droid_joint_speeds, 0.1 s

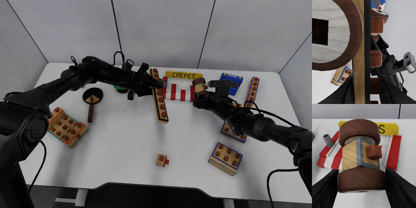R joints 15 106 -52 -16 -19 23, 461 -157 124, 79 32 -52, 26 -95 -18, 51. L joints -14 117 -89 -72 63 5, 421 19 200, 9 -89 -44, 26 -40 88, 27. Camera 20 -8 695, 56 4 -83, 7 -100 0

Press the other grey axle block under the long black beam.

[0.09, 0.07, 0.19, -0.35, -0.39, -0.31, 0.89, 0.00, 0.00, 0.00, 0.00, 0.00, 0.00, 1.00]
